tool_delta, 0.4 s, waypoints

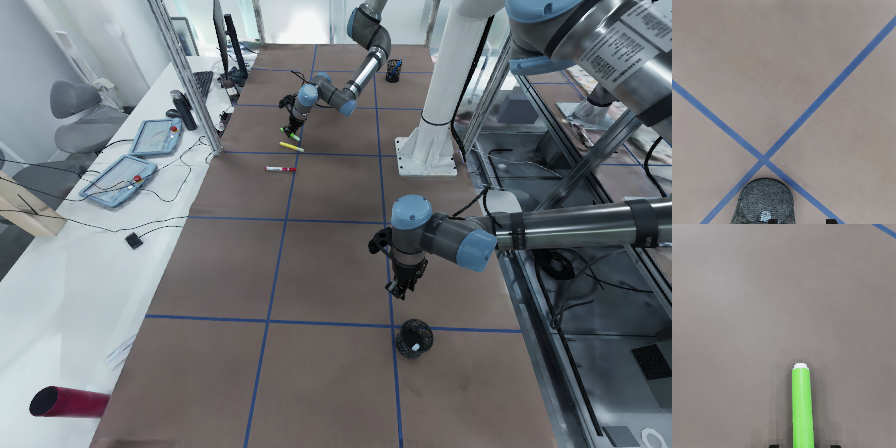R -231 902 1205, -38 87 33, 66 0 75, 36. L 188 741 299, 14 98 -14, 76 -1 65, 34. Camera 923, 0 82 58, 100 0 0

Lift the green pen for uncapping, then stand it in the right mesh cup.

R499500503500500500464 L530518494500507502501
